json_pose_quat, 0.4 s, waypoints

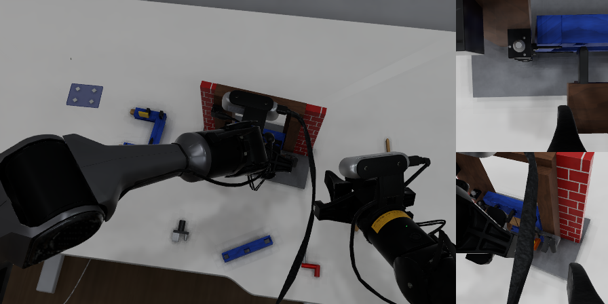R 282 -151 190, 70 36 -62, 33 -93 -17, 27. L 333 -9 101, 34 -3 -94, -11 -99 -1, 45. Camera 5 -17 886, 39 5 -92, 13 -99 0
{"right": {"position": [0.282, -0.151, 0.190], "rotation": [0.151, -0.891, -0.114, -0.412], "gripper": 0.027}, "left": {"position": [0.333, -0.009, 0.101], "rotation": [0.006, 0.984, -0.057, 0.171], "gripper": 0.045}}

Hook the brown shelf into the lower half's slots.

{"left": {"position": [0.339, -0.011, 0.100], "rotation": [0.003, 0.984, -0.056, 0.169], "gripper": 0.034}}
